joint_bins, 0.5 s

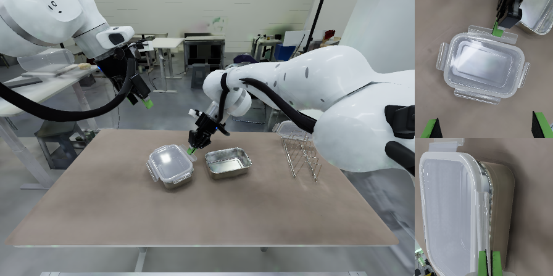R joints 44 34 -18 -88 55 107 -29, 512 74 81, -36 57 -74, 44 -60 -67, 3. L joints -30 -22 14 -121 -13 114 28, 469 218 313, 12 -35 -93, -63 -75 20, 83. Camera -40 22 566, 80 -2 -60, -1 -100 3

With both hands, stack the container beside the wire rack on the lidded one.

130 128 127 127 125 130 129 61 128 128 128 128 128 128 128 254
